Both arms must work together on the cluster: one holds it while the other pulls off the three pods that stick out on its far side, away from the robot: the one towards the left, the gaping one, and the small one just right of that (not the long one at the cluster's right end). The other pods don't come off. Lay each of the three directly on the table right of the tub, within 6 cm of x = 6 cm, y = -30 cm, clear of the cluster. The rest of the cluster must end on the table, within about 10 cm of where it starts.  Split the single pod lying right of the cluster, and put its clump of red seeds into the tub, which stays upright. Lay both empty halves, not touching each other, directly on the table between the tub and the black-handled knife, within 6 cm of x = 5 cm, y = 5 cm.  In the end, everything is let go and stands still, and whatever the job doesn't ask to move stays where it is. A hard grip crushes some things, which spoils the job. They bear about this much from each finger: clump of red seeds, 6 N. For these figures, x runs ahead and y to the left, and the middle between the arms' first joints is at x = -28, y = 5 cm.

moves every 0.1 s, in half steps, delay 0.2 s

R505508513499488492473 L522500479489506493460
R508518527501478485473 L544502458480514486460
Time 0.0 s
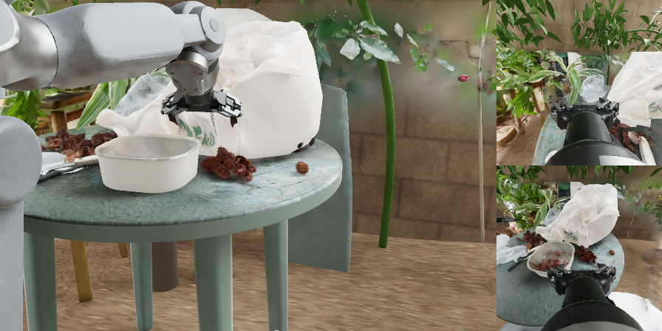C517 R480553495501560580600502497102e433511359 L371547596547523585588498452102e301544449

R508516522500482487481 L537494467488510490460e468492512
R508520521498482488495e567488503 L532496467486508490479e458488518
R509520529500476483500e584486507 L548502452479514489491
R508518521498482488500 L537498463486512490500
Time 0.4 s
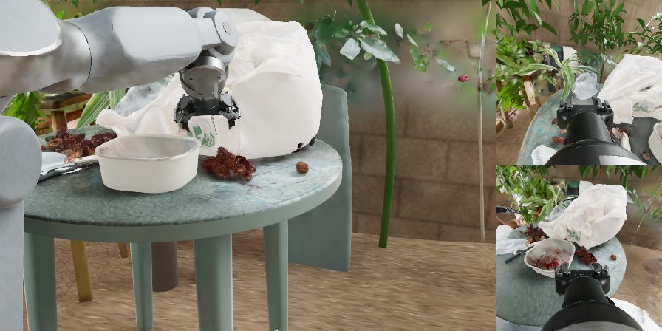C517 R481556500495560580599492511076e444511361 L378548589555529578583484447054e298543450

R508518521498482488500 L537494467485512489500e476494515
R508522527500476483500 L545498455478514487500e472492521
R508518521500484489500 L535496468486510492500
R508518521498484490500 L537496467486510490500
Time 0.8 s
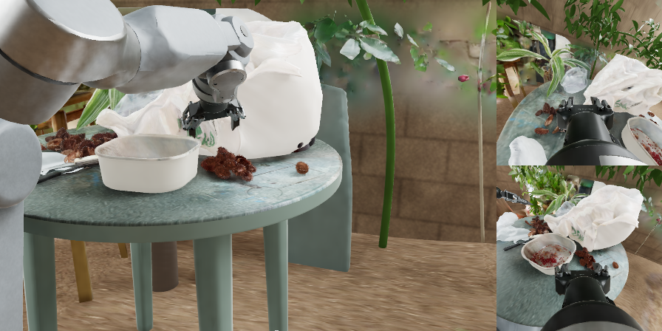C517 R483559505490561579594481527076e457509363 L387548580565535567576469443053e294542453

R508520527498476484500 L547500455480514486500e466488530
R508516522500482487500 L534498466486510490500e458484531
R508518522500482487500 L533500468486510492500
R510522526498476484500 L547498455480514486500
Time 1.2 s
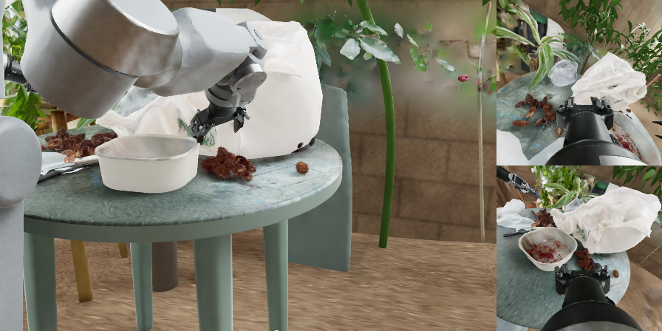C517 R485562510486562577588473538076e468509368 L395548572573537558569456442053e289540457

R510516522500482487500 L534500466486510490500e466484534
R510518520500482487500 L533504468486510492500e474488533
R508522527498478484500 L547504455481514488500
R510516522498484488500 L536504465484512491500
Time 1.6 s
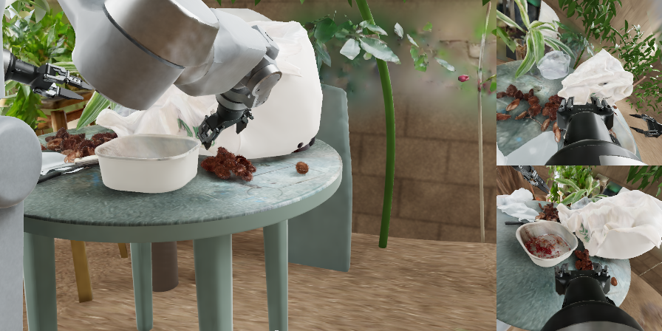C517 R486566515481564574578465551076e477508373 L403548564580537547559444443053e284538463

R508516521498484488500 L533502468484510491500e480488533
R508518521499480485500 L535502468484510491500e476486539
R508514522500482487500 L534504466486510492500
R506512511500490494500 L519504482492506495500
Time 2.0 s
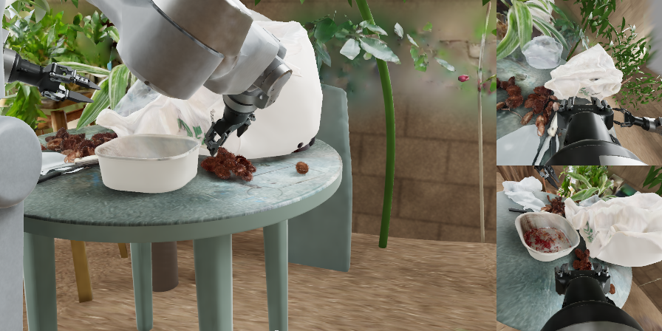C517 R488569520478567571566457561076e485506379 L411548556587535535550432446053e282537468

R503510509500492494500 L516502486492506495500e479484529
R503510509500490494500 L519502482492506495500e472478540
R504506511500490494500 L515504484493506498500
R507508508498494494500 L515504484492504496500
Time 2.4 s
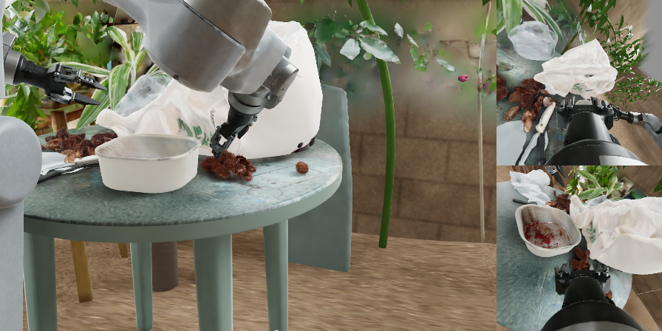C517 R488571522476568569559454566076e489505383 L415548552590533529544426448053e279535472

R502506506499494496500 L512500491495502498500e480482531
R502506506499494496500 L511502489495504498500e470472541
R504506505499496496500 L506502493497504499500
R502504506501496497500 L509502490
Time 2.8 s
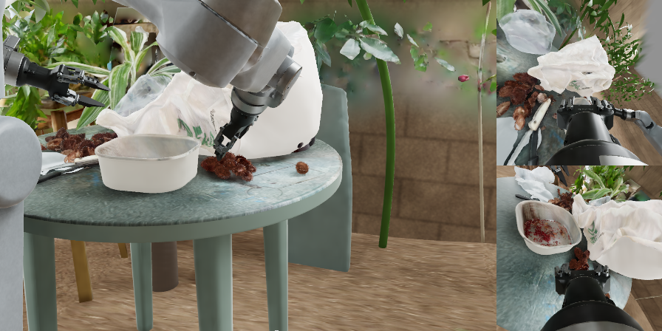C517 R489572524475569568555453569076e492505386 L418548550591533525541423451053e276532478

R501506504501494497500 L510500492497502497500e481478530
R503504503 L508500493e475470541
L501504497
L503502497
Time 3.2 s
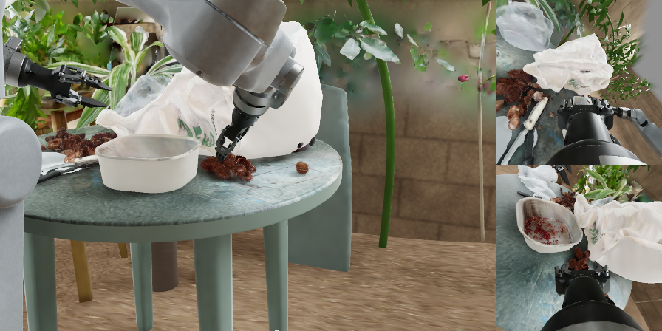C517 R490573525474569567552451570076e493505387 L419548548592532523539422452053e274529482

hold
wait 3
R495522508
R490538514
R488538513
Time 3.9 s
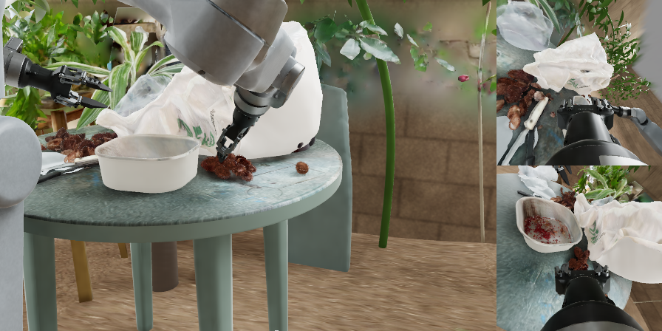C517 R490574525474570567551451570076e493505388 L420548548592532523539422452053e272528484

R495520508
R496514512
R495514515
R492514514500502500500
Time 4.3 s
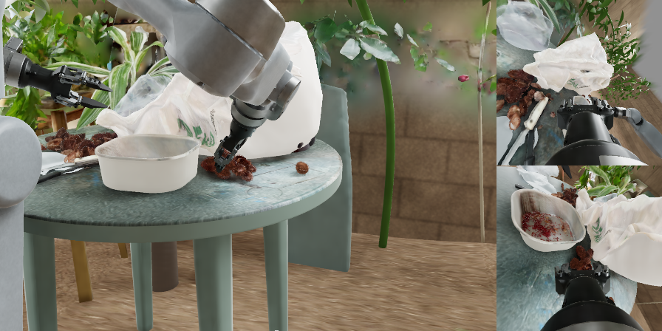C517 R488580527474570567551451571076e493508391 L420548548592532523539422452053e272528484

R496512512
R495510510
R497510510
R497508510
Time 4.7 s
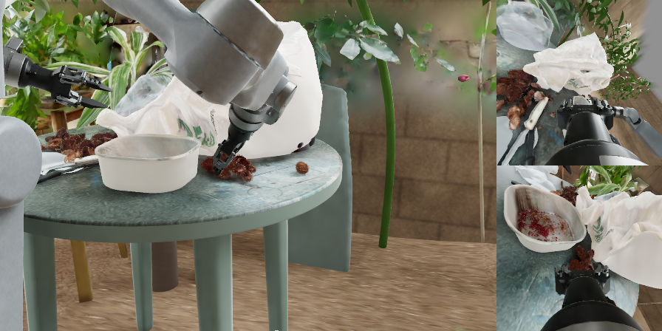C517 R487582530474570567552451571076e492511393 L420548548592532523539422452053e272528484

R497508510
R498508507
R500506504
hold
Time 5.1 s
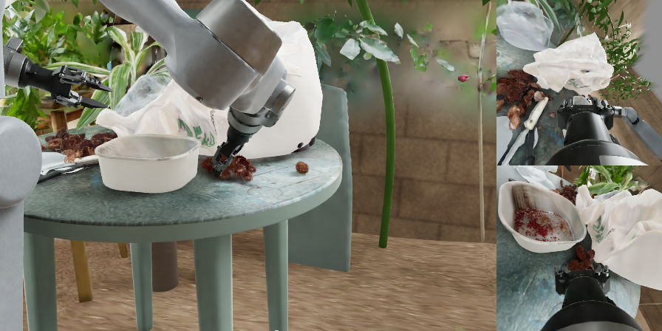C517 R486584531474570567552451571076e492512394 L420548548592532523539422452053e272528484

hold
hold
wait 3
R500500500500500500460
R500500500500500500460
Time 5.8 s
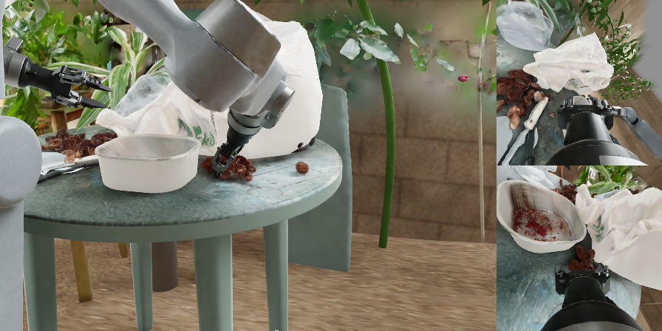C517 R486584531475570567552451570076e492513395 L420548548592532523539422452053e272528484

R500500500500500500460
R500500500500500500460
R500500500500500500460
R500500500500500500460
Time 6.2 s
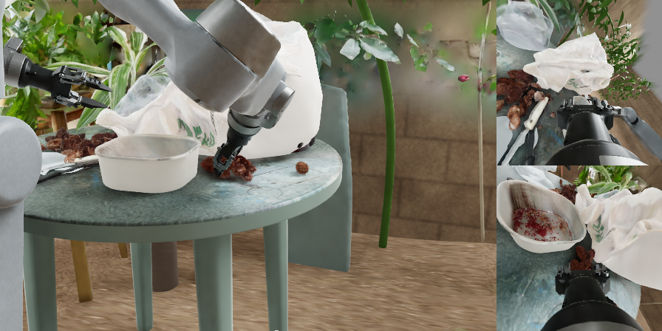C517 R487584532475570567552451570064e492513395 L420548548592532523539422452053e272528484

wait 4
R506492493 L513500484492504496500
R512482487502500499490 L527500471486508490500
R518470480504498499490 L532502467486510490500e503494531
R518464480506496498490 L530504467484510491500e500486540
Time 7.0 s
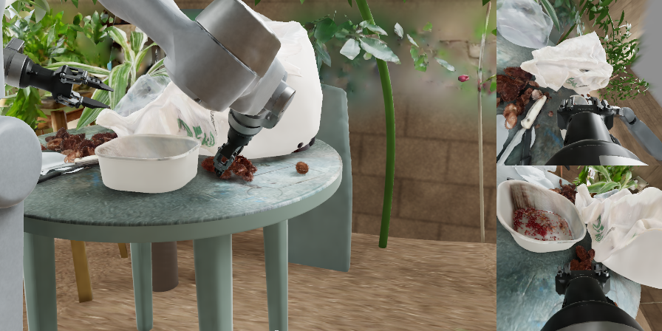C517 R488583530475570567552451570064e492511393 L423548545594529519535418455053e273528485

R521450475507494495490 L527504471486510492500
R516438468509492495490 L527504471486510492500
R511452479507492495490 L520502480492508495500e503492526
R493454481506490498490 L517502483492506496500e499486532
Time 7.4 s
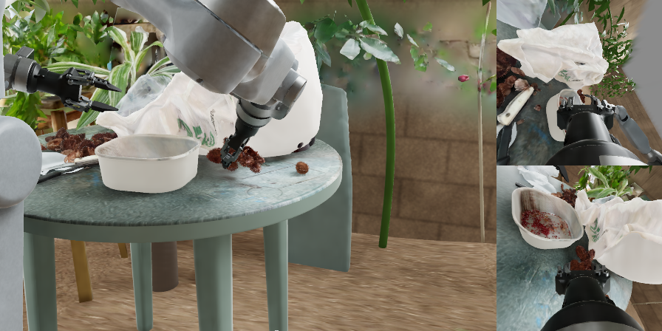C517 R492574525474567570549447569064e493505388 L429548538597524509526411462053e275528490

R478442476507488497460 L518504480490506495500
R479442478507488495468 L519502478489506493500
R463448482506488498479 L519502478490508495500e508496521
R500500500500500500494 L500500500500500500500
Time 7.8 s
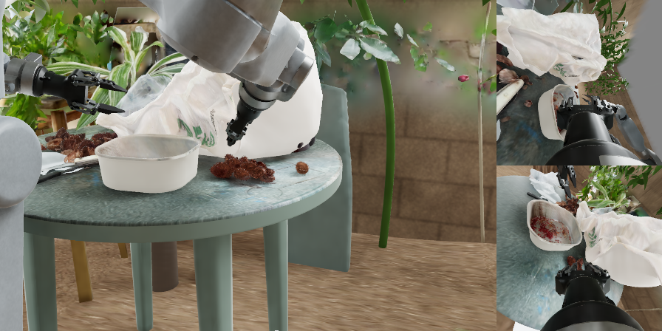C517 R490565521471565570543443570014e492501383 L433548535598521504522408467053e276527494

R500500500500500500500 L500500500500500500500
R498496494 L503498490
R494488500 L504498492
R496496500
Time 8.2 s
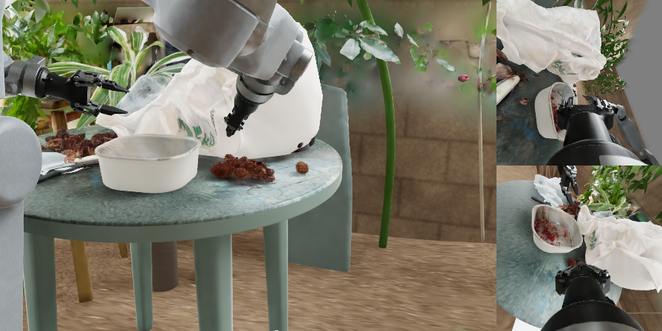C517 R489562520470564570541442570000e492499381 L435548533598520501519407469053e277527496

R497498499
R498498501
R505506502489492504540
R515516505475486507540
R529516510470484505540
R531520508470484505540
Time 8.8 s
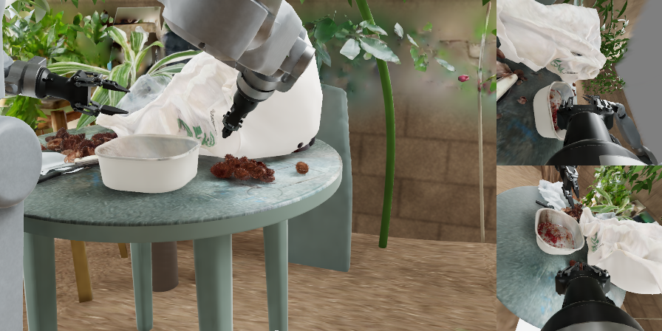C517 R488563520463569563539450577028e497496387 L435548533598520501519407469053e277527496

R533522507470484505540
R531520510470484507530
R532514516473486508515
R527514520473486508505
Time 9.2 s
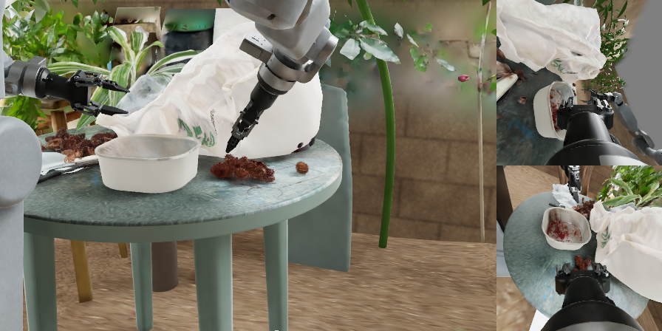C517 R493568519453579539530473591079e507494405 L434548533598520501519407469053e277527496

R524514519477486507500
R520510520481490507500e511506586
R516510513483492506500e519478568
R515506505490496502500
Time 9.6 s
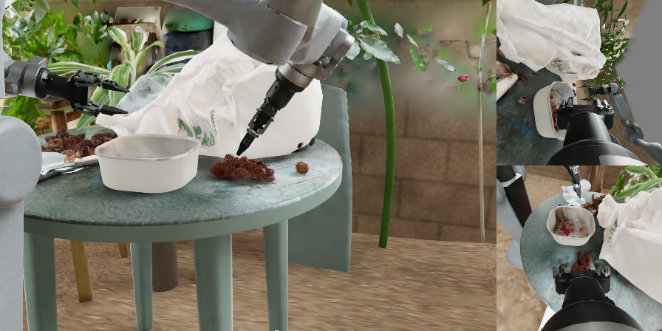C517 R496571521446582521521490597083e508502421 L434548533598520501519407469053e277527496

R512506504492496501500
R507508502488494502500
R512508504488494502500
R514508503488494502500
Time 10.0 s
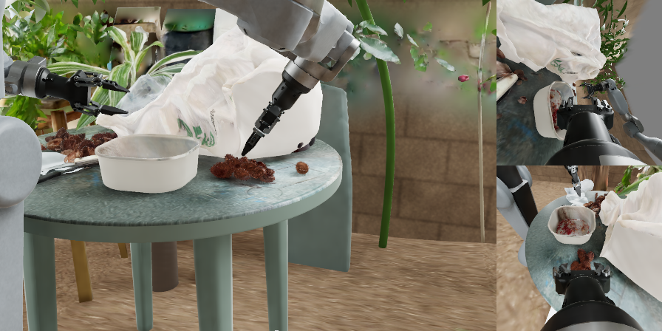C517 R498573523443581510517500599083e511497432 L434548533598520501519407469053e277527496

R515510501488494502500
R511506500492496501500
R510504498
hold
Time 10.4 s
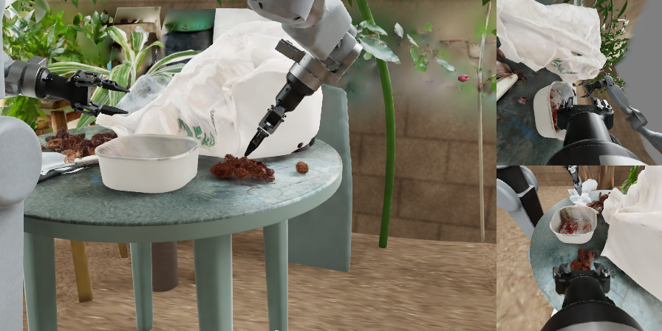C517 R500574523441580502513507599083e514490441 L434548533598520501519407469053e277527496

hold
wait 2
R493522503
R488540502502498499500
R486546497
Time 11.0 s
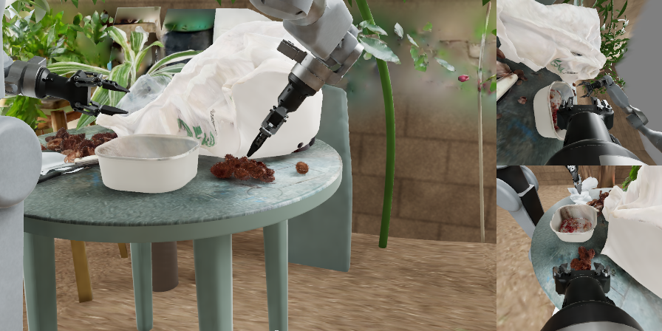C517 R500575524441581502513507599083e514489442 L434548533598520501519407469053e277527496

R492526496e502492510
R493518498500498500500e503486509
R496518500
R493518498
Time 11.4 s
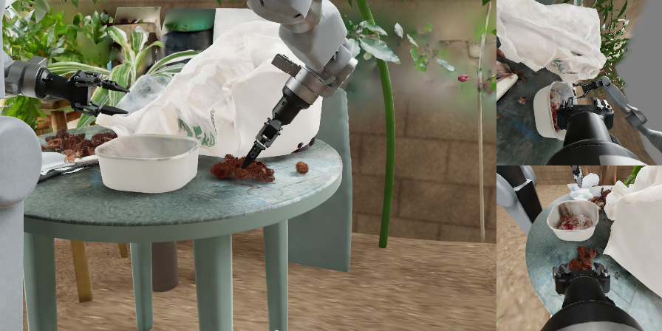C517 R497582524441581502511506599083e513490444 L434548533598520501519407469053e277527496

R489516500
R492514496
R491514499e503486507
R491514499e503482509
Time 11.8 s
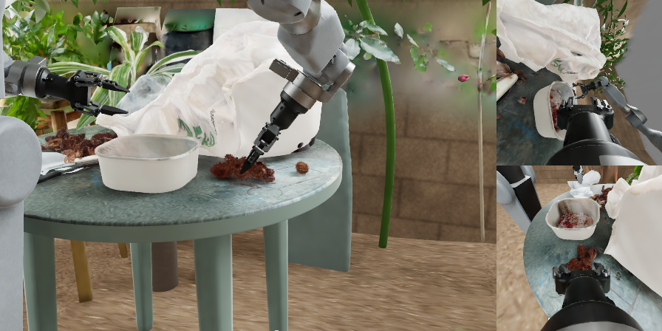C517 R496584524441581502511506599083e513489445 L434548533598520501519407469053e277527496

R497510497
R496508500
R494504500
R496504500
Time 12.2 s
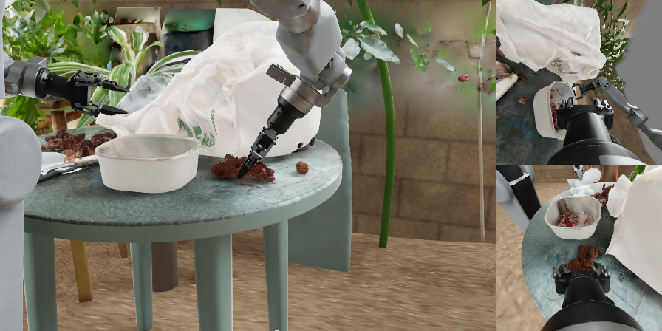C517 R495587524441581502511506599083e513488446 L434548533598520501519407469053e277527496

hold
hold
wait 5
R500500500500500500460
R500500500500500500460
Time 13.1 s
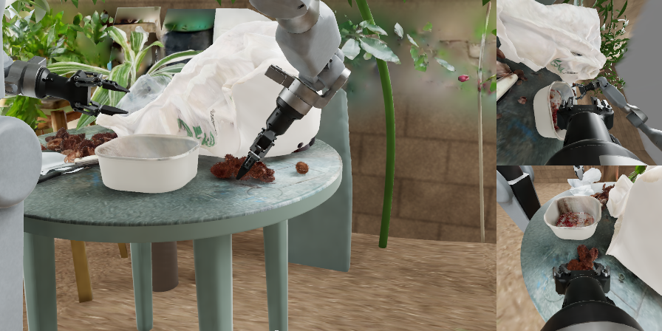C517 R494587524441581501511506599083e513488446 L434548533598520501519407469053e277527496

R500500500500500500460
R500500500500500500460
R500500500500500500460
R500500500500500500460
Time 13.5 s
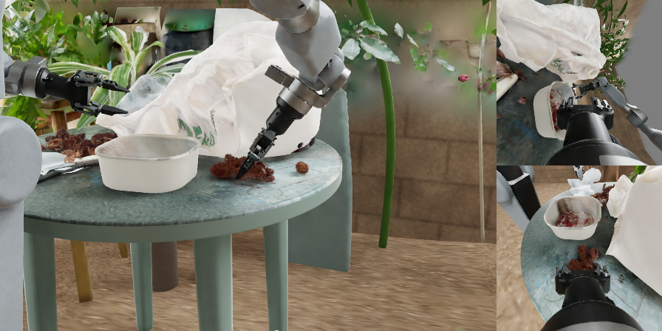C517 R495587524441581501511506599070e513488446 L434548533598520501519407469053e277527496

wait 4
R500486496504500499490 L507502495497502499500
R502474493506502500490 L513502489496504495500
R500456489511504500490 L516502486496506495500
R497442493513504500490 L516506486495506498500e505490526
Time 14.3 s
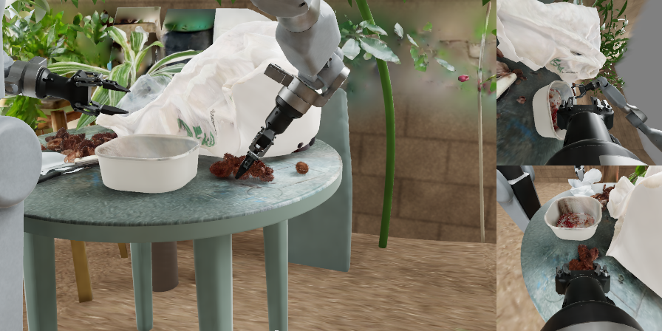C517 R494585523441581503511504599070e514486442 L436547532598518499517406470053e278527497

R487432488516504498490 L515504490494504496500e503486531
R476428492520504497490 L510508492
R474432488518504497490 L507508491497502499500
R462440489516502496490 L510502492497504497500
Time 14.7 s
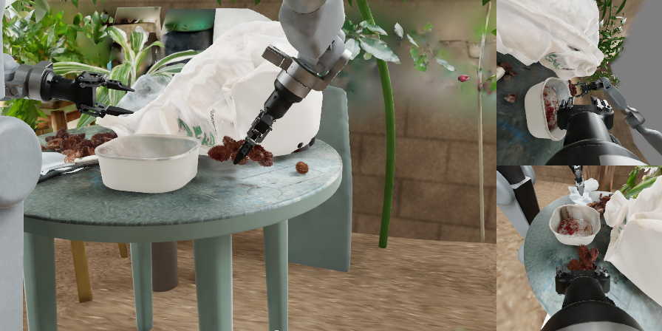C517 R493573521443581515515492599070e516479430 L438548529599515495514405473053e279527500

R453442488517502494490 L512504491497504497500e506492521
R446442488519502495490 L512504491497502497500e505488526
R467464491510502498490 L505506496
R460472491509502495490 L504506494497502499500
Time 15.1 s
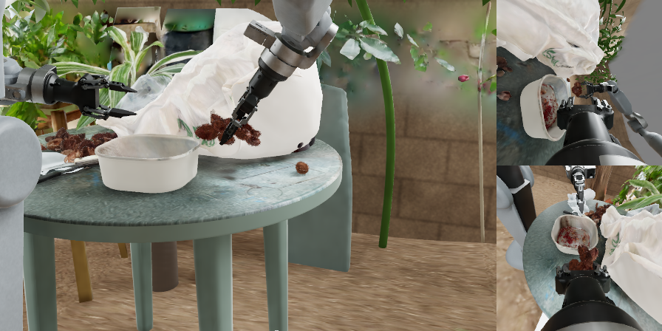C517 R484561519446580527517479596070e517472417 L441548527599512493510404475053e281526502

R445466497514504493490 L509504495497504499500
R435462492515500494490 L512504491497504499500
R457476493507500497490 L507502495e503490518
R464482496505500496490 L504504494497502499500e501488521
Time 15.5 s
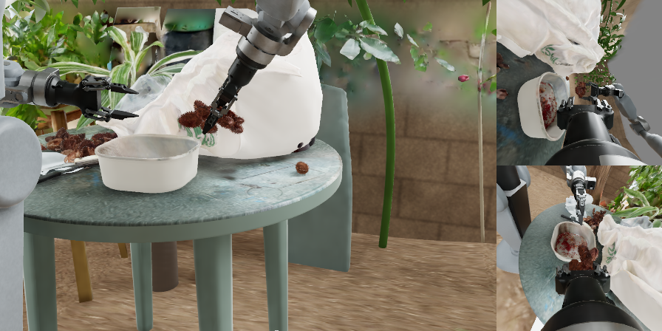C517 R475556518450580534518470594069e515467409 L442548525599511491509403476053e281526504

R468484499507502495490 L506504498
R465482498507500497490 L506506498
R473488497505500496490 L505502496499500498500
R480492497503502497490 L504502499
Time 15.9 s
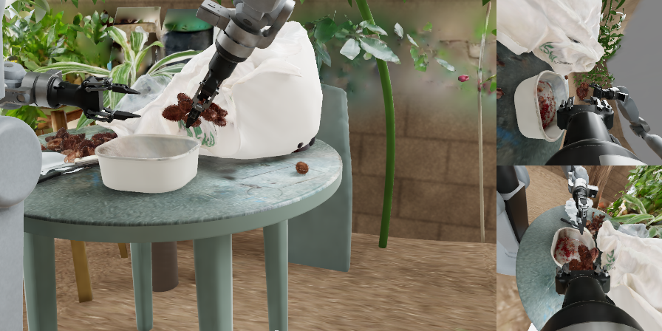C517 R468553518452579538517466592069e514464406 L443548524599510489508403477053e282525506

R484492497504502499490 L503504497497502499500e502490516
R489494498 L503506497e501488521
R490496497501500497490 L501506502
R489494500503500497490 L502504499
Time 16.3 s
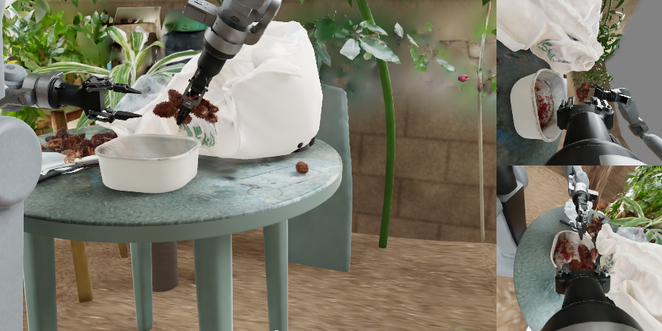C517 R464552518454579540518464591069e514463404 L444548524599509488506403478053e283524508

R489492500
R490494497
R496496500
Le502494510
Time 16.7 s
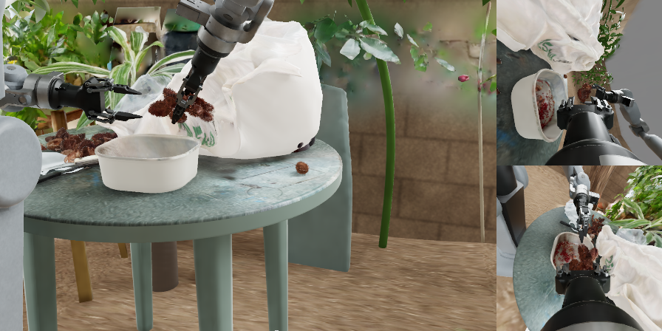C517 R462551518454579541517462591069e514463404 L444548523599509488506403478053e283523509

Le502494510
hold
hold
hold
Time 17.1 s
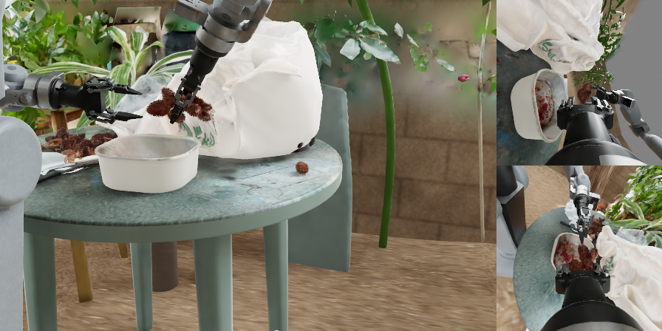C517 R461551518454579541517462591069e514463404 L444548523599509488506403478053e283523510

hold
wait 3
L518500496497500499500
L531502493
L535502491496500500500
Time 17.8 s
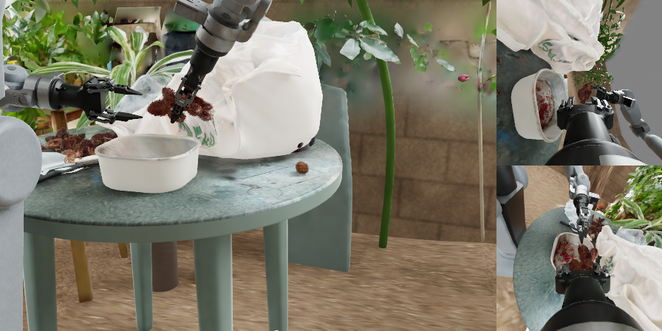C517 R462551518455579541517462591069e514463404 L445549523599509488506403479053e284524510

L518502497
L515502499
L516502498
L519500495
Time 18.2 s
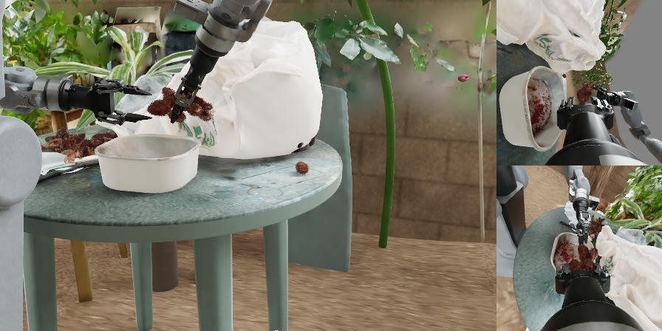C517 R462551518455579541517462591069e514463404 L450549522599508488506402481053e288526510

L516502498
L516502498
L515504499
L514502497
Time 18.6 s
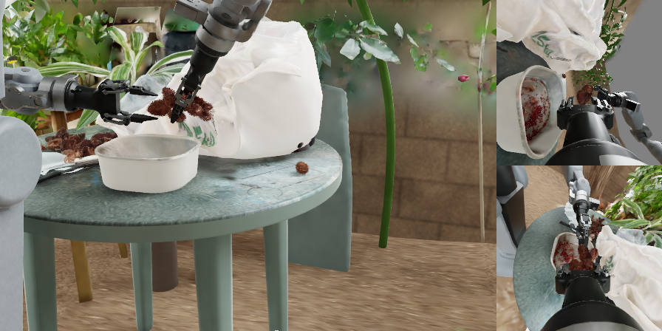C517 R462551518455579541517462591069e514463404 L453549522599508488506402481053e291527510

L508502499
hold
hold
hold
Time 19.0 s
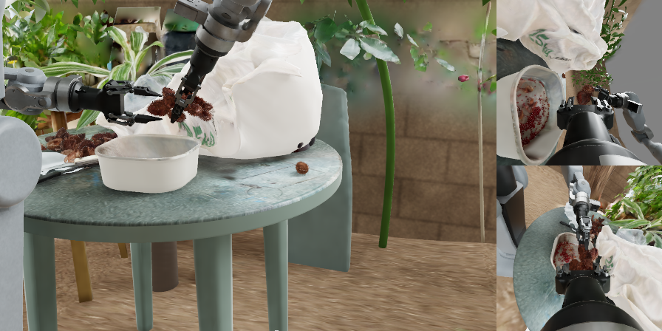C517 R462551518455579541517462591069e514463404 L455549522599508488506402481053e292528511

hold
L501500497500500500460
L499500498500500500460
L499500498500500500460
L499498498500500500473
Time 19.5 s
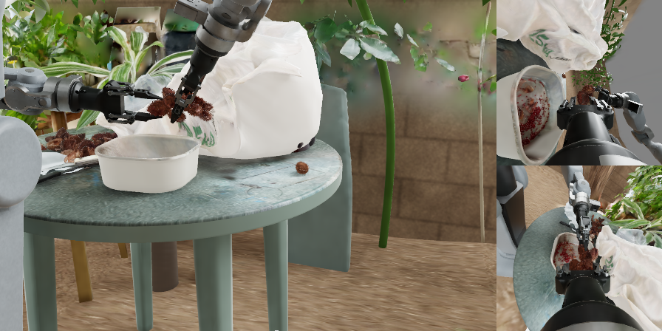C517 R462551518455579541517462591069e514463404 L455550522599509488506402480028e292528511

L499498498500500500473
L499498498500500500473
L499500498
L502500499
L502500499
hold
R502502499502502499518
R502500499502502499518
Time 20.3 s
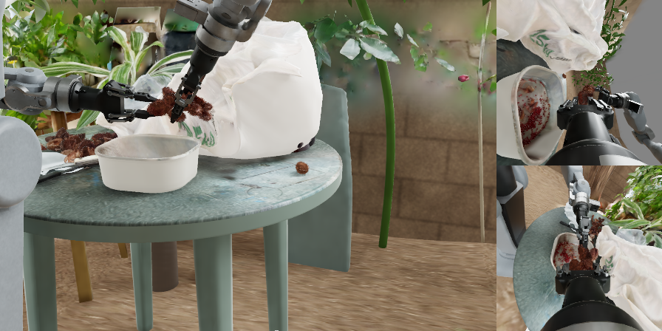C517 R462550518455579541517462591069e514463404 L455549522599509489506402480029e292528511

R500500500500500500514
R499502498
hold
hold
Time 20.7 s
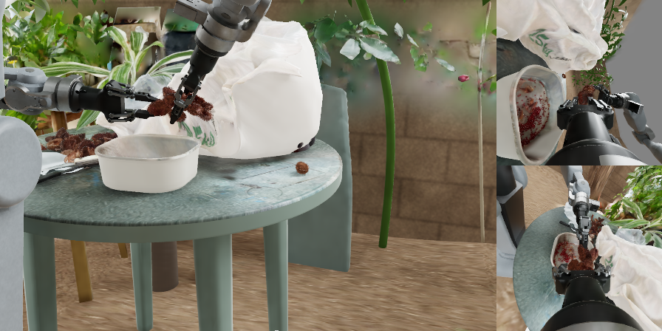C517 R462550518455579542517462591085e513462403 L455549522599509488506402480029e292528511

hold
R503494497
R508488493
R511482489501500502500
R509480490
R513478489501500504500
R512472487
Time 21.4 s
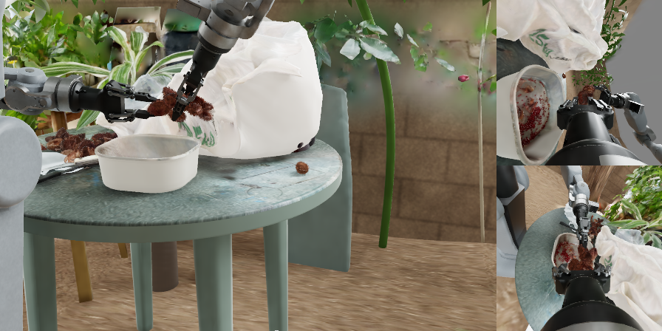C517 R463548516455578542518462591085e513461401 L455549522599509488506402480029e292528511

R520472486501502504500 L494500502515504494490
R520468486502500506500 L491500505530508489490
R523480487501500508500 L491506510534508489490
R524488491502502512500 L492504512534506487490
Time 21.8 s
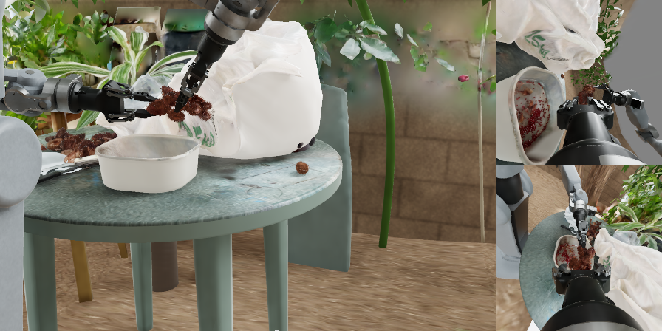C517 R465543513451576543519462590085e511458397 L454549521599506487502404473029e292528511

R522502492503502514500 L492504512534508487490
R521512492503502514500 L490506512534508489490
R515516494501502515500 L490504514536508489490
R514518497501502515500 L491504510534508487490
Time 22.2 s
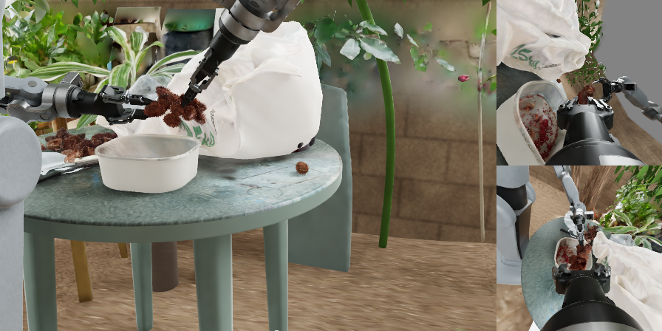C517 R469541512444570545523461589085e510457395 L452550523598501480490416446029e293526514

R512520498503502514500 L492504512534508487490
R512520498501502515500 L493504509534508487490
R509518497501500515500 L493502511534508487490
R507516497501500515500 L493502509534508487490
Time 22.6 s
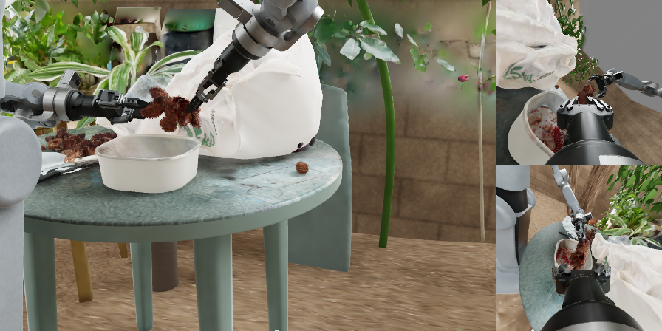C517 R472544511437562547528462588085e511458396 L450550524596497474479434428029e294524518

R505514496502502516500 L493502509536508487490
R502512493503500514500 L493502509536508487490e510500505
R499510492503500514500 L493502509534508487490e512502504
R496506495502502516500 L492500514534508487490
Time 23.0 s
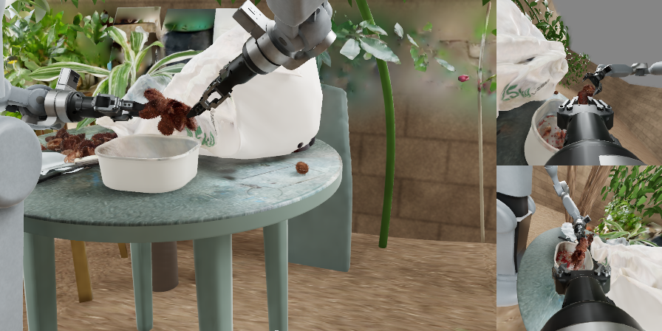C517 R472546510431554548531463587085e512459399 L448551525594496466468457415029e296522520

R495508493501502515500 L492500512536508487490
R495508491501500515500 L493498511536508487490
R495506493501500515500 L492502507534508487490
R497508493503500514500 L493502509534508487490
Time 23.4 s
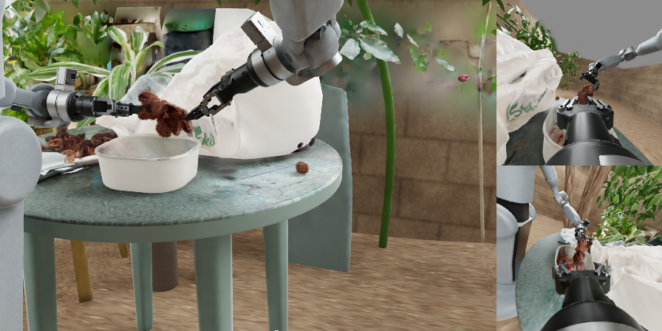C517 R471546509426545550536464586085e513461401 L446551527591497459459484410029e298522522

R498506494501500508500 L496502506519506493490
R500506496 L501498504
hold
hold
